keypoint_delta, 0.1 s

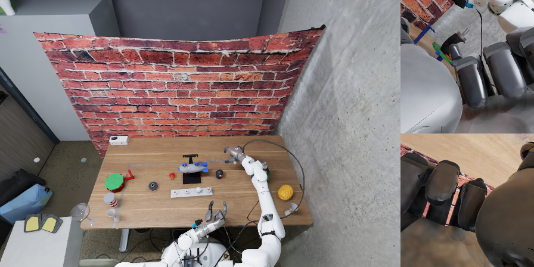R 176 1186 801, -14 97 20, 1 20 -98, 59, tips -73 -129 230, -68 -202 231, -30 -140 134, -6 -137 140, 10 -146 127. L 96 1186 477, 7 -27 96, 97 -19 -13, 58, tips -66 137 220, -66 208 220, -28 153 120, -7 157 116, 12 162 110. Camera 1339, -1 76 65, 100 1 0

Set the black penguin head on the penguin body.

R500502499501498504500500495t500500500i500500500m500500500l500500500 L500500500505499500496501501t500500500i500499500m500500500
